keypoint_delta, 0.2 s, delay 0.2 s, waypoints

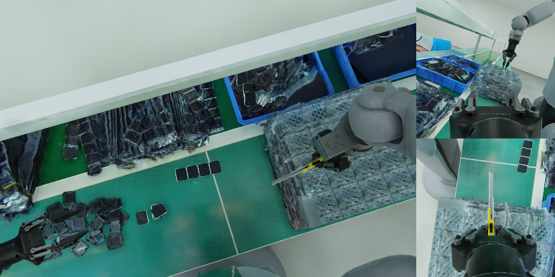R 251 926 187, -12 99 -6, -43 0 90, 12. L -273 874 48, 89 16 43, 46 -32 -83, 51. Camera 1157, 0 97 26, 100 0 0

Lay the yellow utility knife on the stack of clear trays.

R526501509495500511506500489 L500500500502499496498502503
